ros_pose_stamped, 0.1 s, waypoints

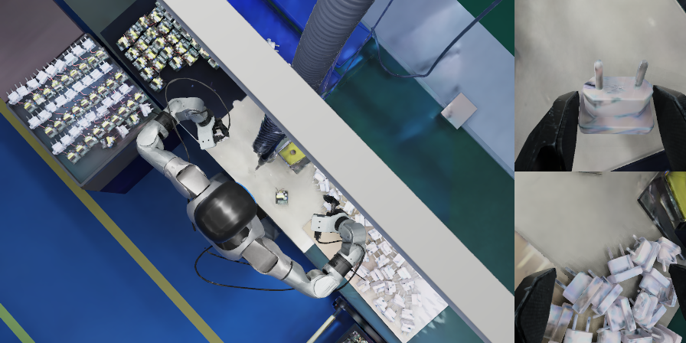R 232 -183 116, 3 57 -82, 66 60 44, 71. L 155 218 53, 4 -55 -83, -78 50 -37, 43. Camera 74 -35 1514, 6 6 -100, 72 -69 0
right_pose: {position: {x: 0.2321, y: -0.1830, z: 0.1163}, orientation: {x: -0.343, y: -0.890, z: -0.284, w: 0.093}}
right_gripper: {position: 0.0712}
left_pose: {position: {x: 0.1548, y: 0.2175, z: 0.0533}, orientation: {x: 0.421, y: -0.860, z: 0.266, w: 0.109}}
left_gripper: {position: 0.0427}

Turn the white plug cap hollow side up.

right_pose: {position: {x: 0.2241, y: -0.1610, z: 0.1117}, orientation: {x: -0.220, y: -0.940, z: -0.245, w: 0.089}}
right_gripper: {position: 0.0700}
left_pose: {position: {x: 0.1608, y: 0.2210, z: 0.0518}, orientation: {x: 0.402, y: -0.892, z: 0.204, w: 0.040}}
left_gripper: {position: 0.0323}
